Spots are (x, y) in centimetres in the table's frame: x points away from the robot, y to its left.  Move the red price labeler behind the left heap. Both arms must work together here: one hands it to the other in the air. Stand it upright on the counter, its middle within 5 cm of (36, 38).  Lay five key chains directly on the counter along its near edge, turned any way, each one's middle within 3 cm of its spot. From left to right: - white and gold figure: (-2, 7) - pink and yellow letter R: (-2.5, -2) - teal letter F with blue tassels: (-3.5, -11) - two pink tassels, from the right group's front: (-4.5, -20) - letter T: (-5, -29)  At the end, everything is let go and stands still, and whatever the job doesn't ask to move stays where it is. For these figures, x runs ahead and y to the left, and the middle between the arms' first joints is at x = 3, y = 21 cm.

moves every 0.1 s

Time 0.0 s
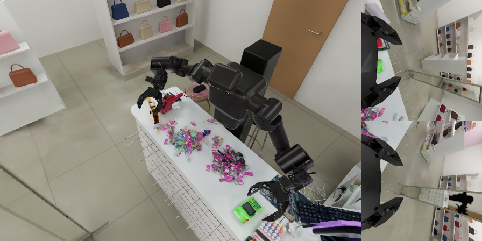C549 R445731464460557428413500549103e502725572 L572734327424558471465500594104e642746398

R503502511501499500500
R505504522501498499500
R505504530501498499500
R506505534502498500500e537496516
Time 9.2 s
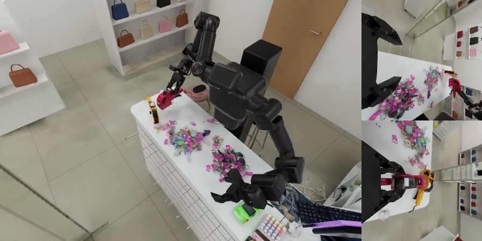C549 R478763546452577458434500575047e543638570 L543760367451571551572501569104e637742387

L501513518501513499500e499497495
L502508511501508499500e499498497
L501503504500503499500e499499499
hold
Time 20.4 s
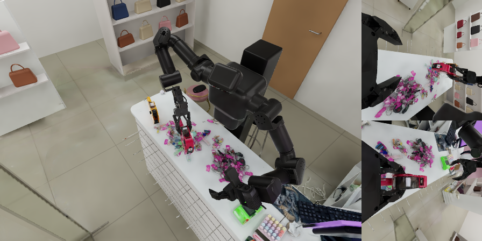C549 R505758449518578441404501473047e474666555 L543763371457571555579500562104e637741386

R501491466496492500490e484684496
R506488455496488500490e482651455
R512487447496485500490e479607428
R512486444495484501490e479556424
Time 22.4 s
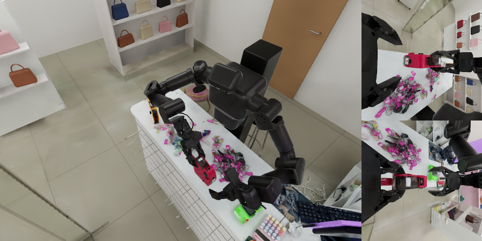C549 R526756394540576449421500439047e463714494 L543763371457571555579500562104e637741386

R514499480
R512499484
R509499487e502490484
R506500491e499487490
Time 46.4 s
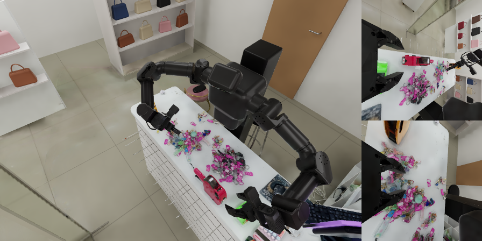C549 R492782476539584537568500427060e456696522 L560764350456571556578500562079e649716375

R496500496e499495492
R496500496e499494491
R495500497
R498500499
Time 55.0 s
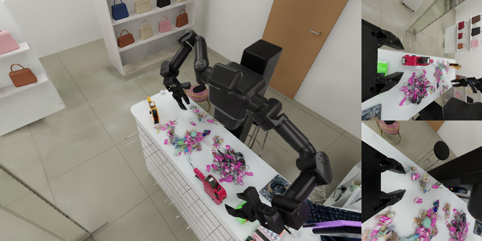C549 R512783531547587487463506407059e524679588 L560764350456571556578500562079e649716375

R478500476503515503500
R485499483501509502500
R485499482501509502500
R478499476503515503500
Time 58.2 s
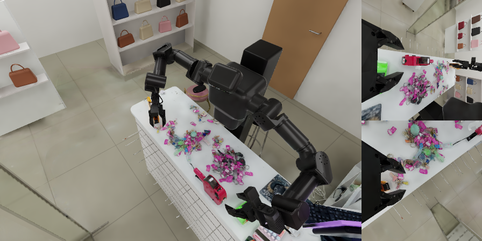C549 R460782484501598478400501499059e478693567 L560764350456571556578500562079e649716375

R494500496501503501500
R493499496501503501500
R495499497
R497499499
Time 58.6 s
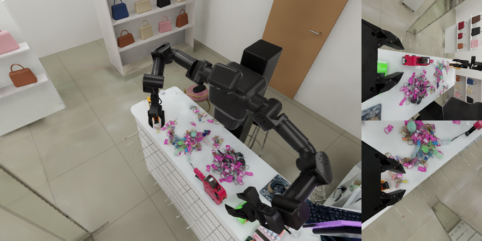C549 R458782483500598479400500502059e475691565 L560764350456571556578500562079e649716375

hold
hold
hold
R499510498500500500473
R499521496500500500473
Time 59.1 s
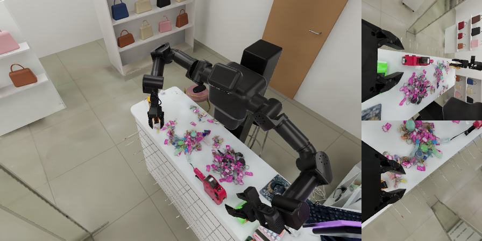C549 R458784481499598478400500502046e475691564 L560764350456571556578500562079e649716375

R501525498501500500480
R502524499501500500493
R503521500
R503518501
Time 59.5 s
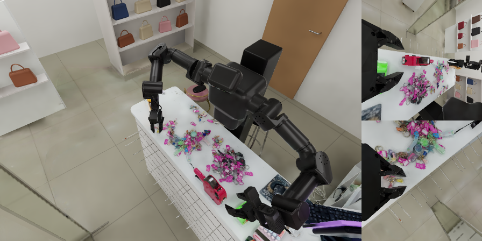C549 R458792480498598478400499502033e472689561 L560764350456571556578500562079e649716375

R501512500
R502508501
R502504501501500499467
R502502501501500499467
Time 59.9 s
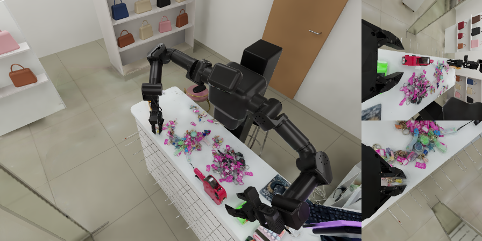C549 R458795480499598479400500502019e470688559 L560764350456571556578500562079e649716375

R500501500500500500478
R500501501500500500485
R501501501500500500485
R501501501500500500485
R501493501
R501485501
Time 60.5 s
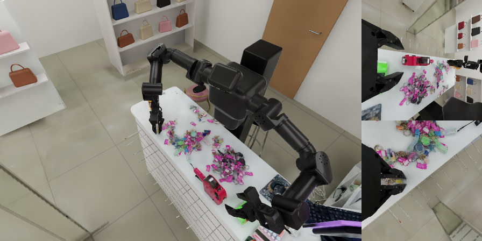C549 R458794481500598480400500502016e471688560 L560764350456571556578500562079e649716375

R499479497
R498478496
R498486497
R498494497
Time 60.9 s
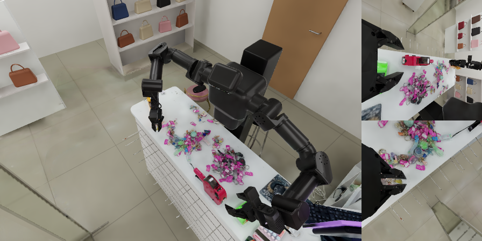C549 R458788480499598479400500502016e472689561 L560764350456571556578500562079e649716375

R500498499
hold
hold
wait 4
R511500504500496500490
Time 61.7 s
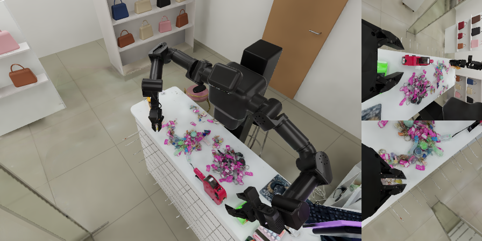C549 R459787480499598479400499501016e473689562 L560764350456571556578500562079e649716375

R523500509500492500490
R532501511500489500490
R534501511500488500490
R537501513500488499490
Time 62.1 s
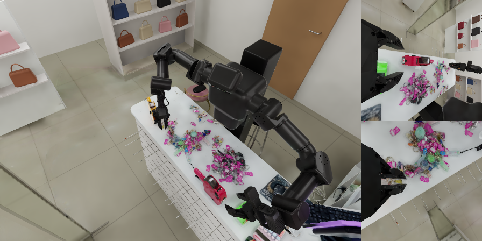C549 R470787484502598479401499485016e480694569 L560764350456571556578500562079e649716375

R535501516500487499490
R535502520500486499490
R532503519500488498490
R530504525501487498490
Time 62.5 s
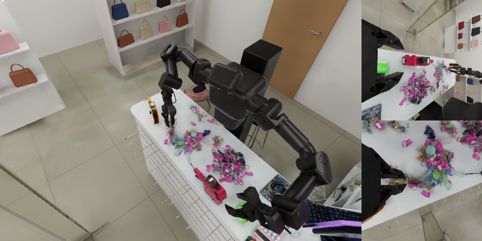C549 R481787490505598479405498468016e490696576 L560764350456571556578500562079e649716375

R526503530501485499490
R524505528502489498490
R520505529502489498490
R519502532501486499490
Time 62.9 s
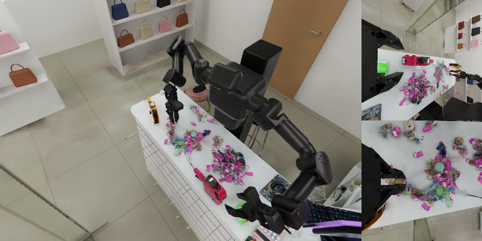C549 R489787500510598480415498447016e505686584 L560764350456571556578500562079e649716375

R515503530502490499490
R513503531502490499490
R513502533501486499490
R511503530502490499490e517476500
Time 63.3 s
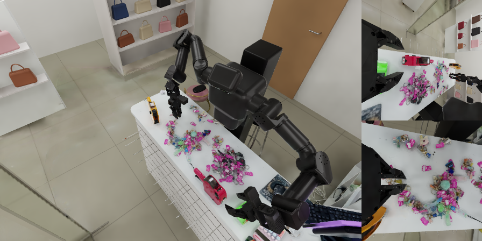C549 R495788512514598483426499433016e516676587 L560764350456571556578500562079e649716375

R509503531502490500490
R511502534501485500490
R509502531502489500490
R508502531502490500490
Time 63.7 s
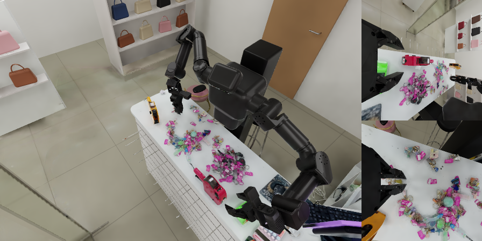C549 R499788523516598486440499420016e522668586 L560764350456571556578500562079e649716375

R509501534501486499490
R507501531501489499490
R506501531501489500490
R508501535501486500490
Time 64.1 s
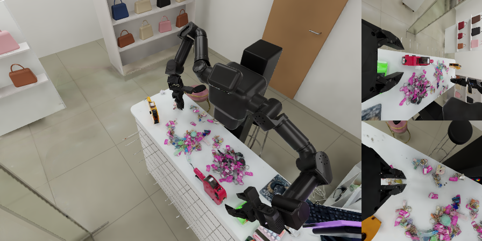C549 R501788533518598489454499411016e524663585 L560764350456571556578500562079e649716375

R507501530501489500490
R507501530501489500490
R509501535501486499490
R507500530501489499490
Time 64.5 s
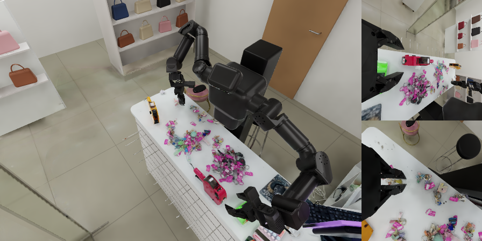C549 R505788547520598493474499404016e526659584 L560764350456571556578500562079e649716375

R506500530501489500490
R508501534501486500490
R508500529501489499490
R508500529500489499490
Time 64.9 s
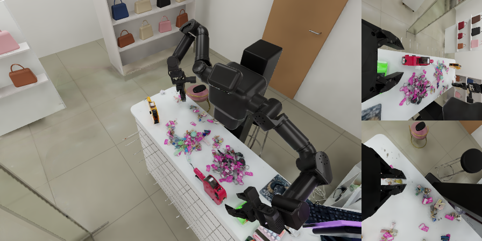C549 R508789559521598497492499400016e528657583 L560764350456571556578500562079e649716375

R508500534500486500490
R507500528501489500490
R506502523501491500490
R507504525500489500490
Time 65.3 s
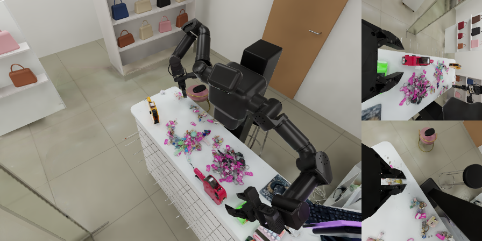C549 R510789570520598502510500400016e530657583 L560764350456571556578500562079e649716375

R506510517500493499490
R504517507
R501514501
R502508501
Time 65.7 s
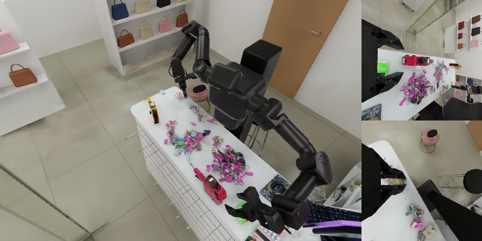C549 R511794573521598502513499401016e529660584 L560764350456571556578500562079e649716375

R501504501500500500516
R501501501500500500516
R500500501500500500513
R500500501500499500505
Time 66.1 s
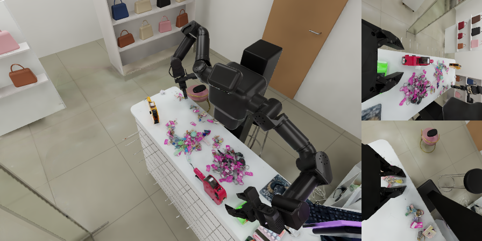C549 R511795573521598502513499401030e529660584 L560764350456571556578500562079e649716375

R500501502
R501500501
hold
R500490500
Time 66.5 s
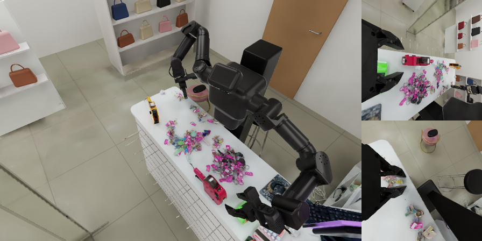C549 R511794573521598502514499401030e529660584 L560764350456571556578500562079e649716375

R499480500
R498476501
R498475501
R499485501
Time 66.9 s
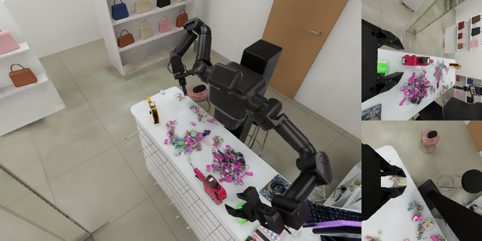C549 R510786573520598502514499401030e532654582 L560764350456571556578500562079e649716375

R499495502
hold
hold
R499499492501497499530
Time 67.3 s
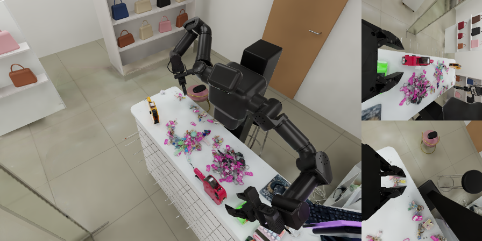C549 R510785573520598503515500401034e531654581 L560764350456571556578500562079e649716375

R496499483501493500530
R492499472499488500521
R490498466499486500507
R493498475499489500500
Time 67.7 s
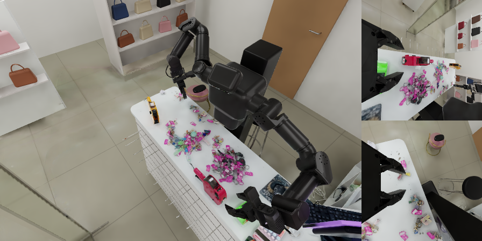C549 R507784562520598506530499404059e525655582 L560764350456571556578500562079e649716375

R493499475499489500500
R491499470500486501500
R493499472500488500500
R492498472500489500500
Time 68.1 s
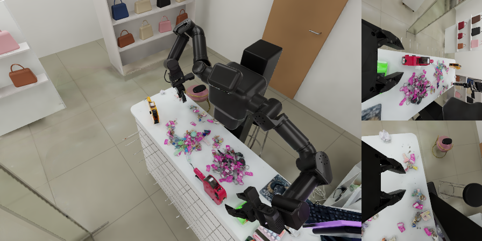C549 R503784552518598509545500411059e516657581 L560764350456571556578500562079e649716375

R490498469499486501500
R492499473499488501500
R492499473500489500500
R491499468500486500500
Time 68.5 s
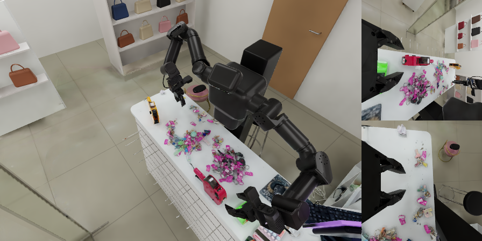C549 R499783540515598512560501420059e505662580 L560764350456571556578500562079e649716375

R493499473499488500500
R493499473499488500500
R490498469500486500500
R492499472499489500500
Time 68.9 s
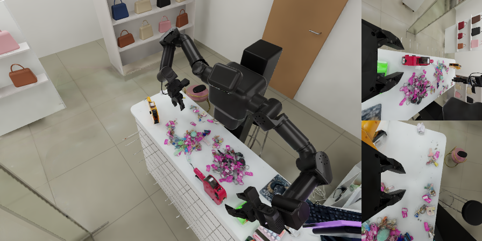C549 R496782528513598514573500431059e492669576 L560764350456571556578500562079e649716375

R493500476499490500500
R493500479500491500500
R494500480499492500500
R495500485499493500500
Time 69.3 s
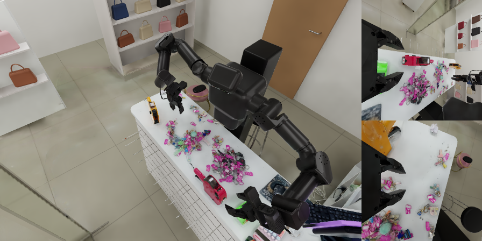C549 R494782520511598515581500441059e484676572 L560764350456571556578500562079e649716375

R496500489500495500500
R497500491500497500500
R498500492500497500500
R498500493500497500500
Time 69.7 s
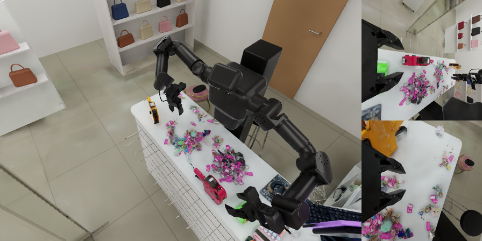C549 R492782516510598515584500445059e480680569 L560764350456571556578500562079e649716375

R499500493500497500500
R498500494500497500500
R498500494
R498500495500498500500
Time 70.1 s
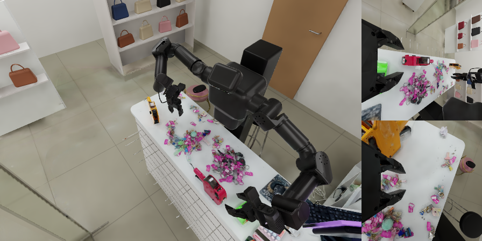C549 R492782514509598516585500448059e478682568 L560764350456571556578500562079e649716375

R499500497
hold
hold
hold
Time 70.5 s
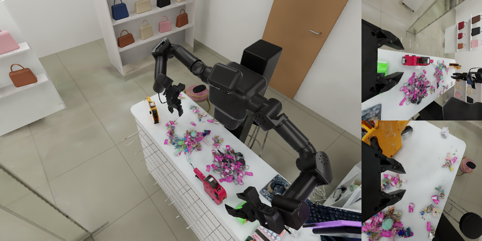C549 R491782513509598516586500449059e478683567 L560764350456571556578500562079e649716375

R501510502500499500469
R502521504500498500469
R504524505500498500477
R504522505500498499492
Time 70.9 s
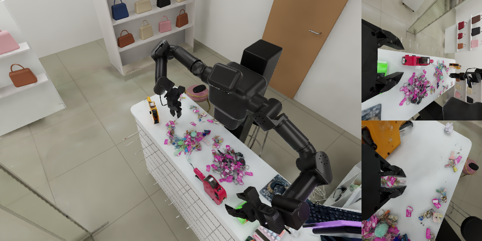C549 R492789515508598515587500451030e477686566 L560764350456571556578500562079e649716375

R503518504
R502515503
R502511502
R502507502
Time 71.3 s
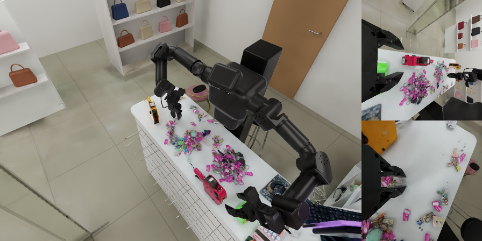C549 R492795516509598516588500452029e476688565 L560764350456571556578500562079e649716375

R501504501500501500471
R501502500500501500471
R500501500500500500482
R500500500500500500488
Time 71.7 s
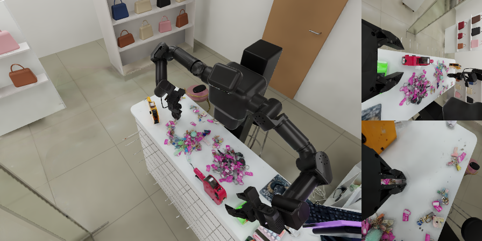C549 R492795516509598516587500452013e476688566 L560764350456571556578500562079e649716375

R500500500500500500488
R500500500500500500488
R505497505
R509495508
R508495507
R507488507
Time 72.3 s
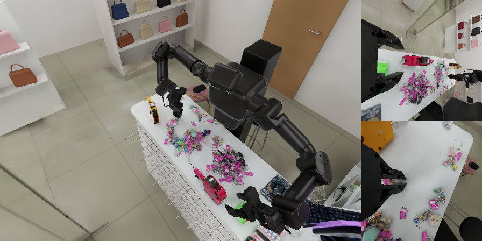C549 R495793518509598516587500451013e478685567 L560764350456571556578500562079e649716375

R508481508
R504487504
R500496500
hold
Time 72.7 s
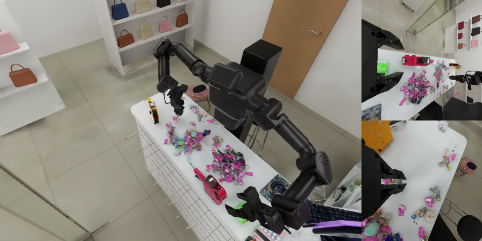C549 R497789520509598516587500451013e481681570 L560764350456571556578500562079e649716375

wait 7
R505499509500504501490
R510499518500508501490
R516500528501511499490
R519500533501513499490
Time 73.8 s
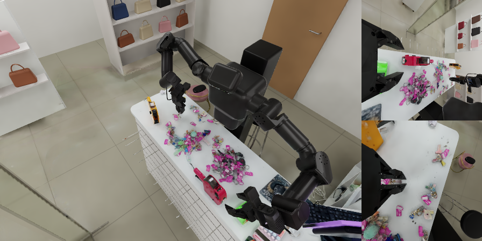C549 R501789527510599514581500441013e488673574 L560764350456571556578500562079e649716375

R517500530501511500490
R518499529501511499490
R520500531501513499490
R518500530501512500490
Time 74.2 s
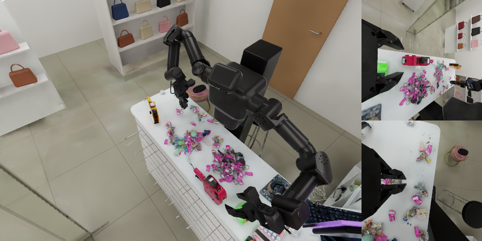C549 R506789537512599512571500430013e499663578 L560764350456571556578500562079e649716375

R519499530501512499490
R520499531501513499490
R518500529501512500490e539485505
R518500529500512500490e540487503
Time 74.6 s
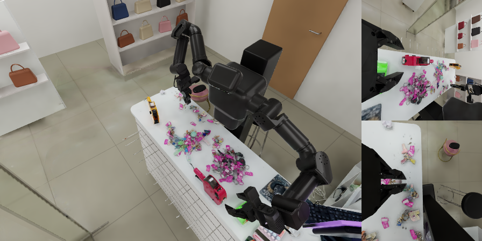C549 R514789550514598510557500418013e515654580 L560764350456571556578500562079e649716375

R518500530500514500490
R516500528501512500490
R514502525500510500490
R514504524500510500490
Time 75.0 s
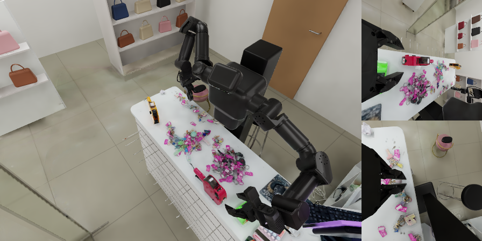C549 R520789561515599507543500410013e526650579 L560764350456571556578500562079e649716375

R510511516501507500490
R505517507501503500490
R501514501
R501508500
